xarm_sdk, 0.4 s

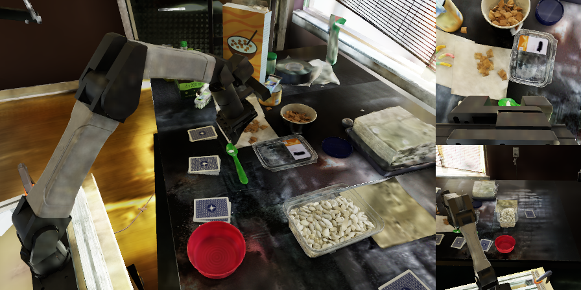R 502 120 50, 40 -3 -91, -9 -100 -1, 20. Camera 157 -400 564, 38 66 -65, 86 -51 -3
arm.set_servo_cartesian([501.9, 120.3, 50.4, -179.7, -23.8, -5.0])
arm.set_gripper_position(232)

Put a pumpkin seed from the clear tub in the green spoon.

arm.set_servo_cartesian([503.9, 123.8, 87.0, -177.7, -27.7, -5.8])
arm.set_gripper_position(236)
